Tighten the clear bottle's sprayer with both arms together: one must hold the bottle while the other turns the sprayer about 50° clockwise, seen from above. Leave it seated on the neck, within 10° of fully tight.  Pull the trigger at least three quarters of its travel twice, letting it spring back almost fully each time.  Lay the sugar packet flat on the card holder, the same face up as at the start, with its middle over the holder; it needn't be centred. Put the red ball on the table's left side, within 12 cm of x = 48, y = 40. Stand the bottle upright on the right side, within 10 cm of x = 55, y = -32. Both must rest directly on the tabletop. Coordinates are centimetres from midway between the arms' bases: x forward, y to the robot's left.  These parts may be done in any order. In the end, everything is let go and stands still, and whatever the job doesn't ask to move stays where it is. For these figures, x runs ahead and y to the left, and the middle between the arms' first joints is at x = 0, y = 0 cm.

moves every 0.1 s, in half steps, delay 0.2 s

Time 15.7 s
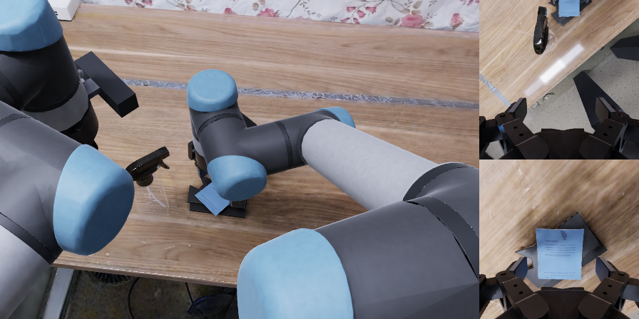C557 R490708367500600498570499428085 L448646336499600502569502427085

R501484506
R501486506
R500486504
R499486504
R500486504
R500486504
R500486504
R500486504
R500486504
R500490504
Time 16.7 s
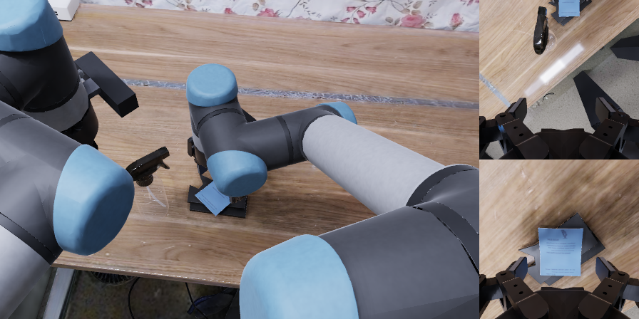C557 R490707367500600499570499428085 L448646336499600502569502427085

R500494502
hold
hold
hold
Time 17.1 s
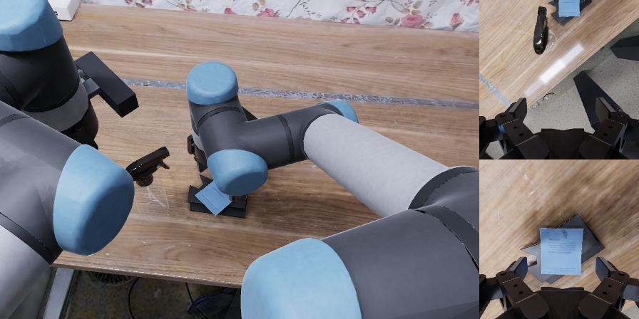C557 R490706368500600500570500428085 L447646336499600502569502427085

hold
R517498508
R568494526
R639490545
R704486555
R748486548
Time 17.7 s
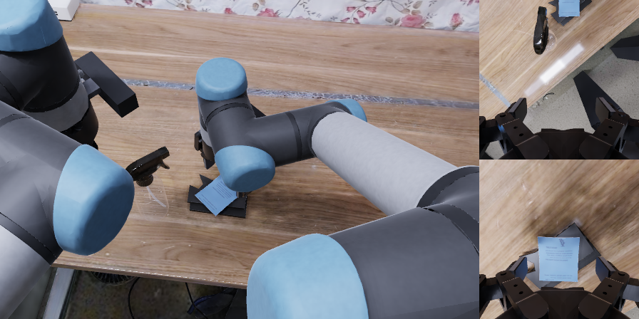C557 R500704372500600500570500428085 L448646336499600502569502427085

R768486529
R763486506
R734488487
R687490477
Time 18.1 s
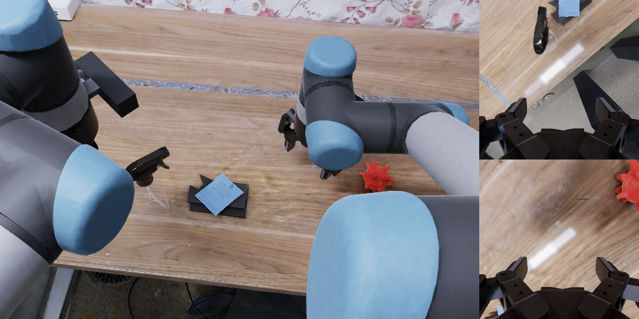C557 R546702378500600500570500428085 L448646336499600502569502427085

R620496477
R553498487
R511502495
hold
